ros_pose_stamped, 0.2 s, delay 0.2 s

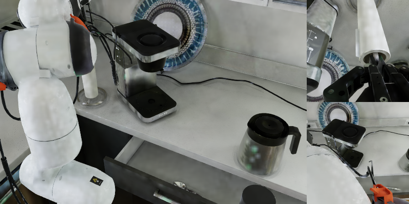R -34 675 321, 12 45 -89, -96 27 1, 10. Camera 193 -501 909, 4 78 -63, 100 -5 0
pose: {position: {x: -0.0345, y: 0.6753, z: 0.3206}, orientation: {x: -0.587, y: 0.773, z: 0.148, w: 0.188}}
gripper: {position: 0.0100}

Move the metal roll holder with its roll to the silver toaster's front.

pose: {position: {x: -0.1141, y: 0.7138, z: 0.3379}, orientation: {x: -0.646, y: 0.724, z: 0.161, w: 0.180}}
gripper: {position: 0.0000}
